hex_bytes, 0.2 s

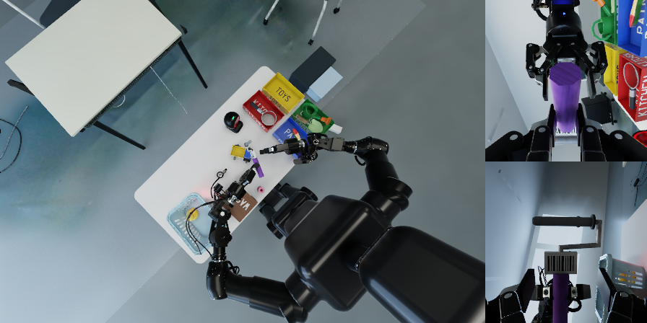R 92 757 118, -97 -14 -20, -15 99 5, 70. L 57 747 51, 61 11 79, -21 98 3, 22. Camera 1047, 0 100 10, 100 0 0

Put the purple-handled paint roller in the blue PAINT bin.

7CD7CD81C84F7F78153258028047FC8037FD7F7FFF
